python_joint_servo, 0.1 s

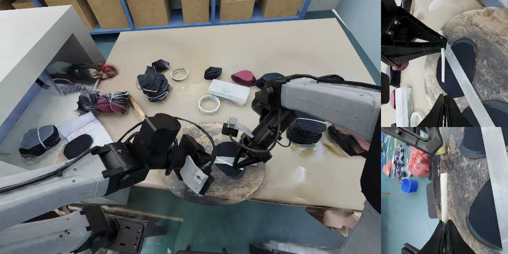R joints 22 117 83 -83 -44 -66, 225 -66 93, -56 52 -64, 75 -1 -66, 5. L joints -40 72 34 -3 20 81, 226 17 116, 33 -71 -62, -62 33 -71, 4. Camera 55 -1 556, 51 16 -85, 17 -98 -9
right.servo_j([0.379, 2.047, 1.449, -1.444, -0.763, -1.158])
right.gripper.move(0.005)
left.servo_j([-0.698, 1.259, 0.591, -0.056, 0.341, 1.414])
left.gripper.move(0.004)

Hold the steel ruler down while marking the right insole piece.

right.gripper.move(0.000)
left.servo_j([-0.695, 1.282, 0.608, -0.051, 0.362, 1.418])
left.gripper.move(0.000)
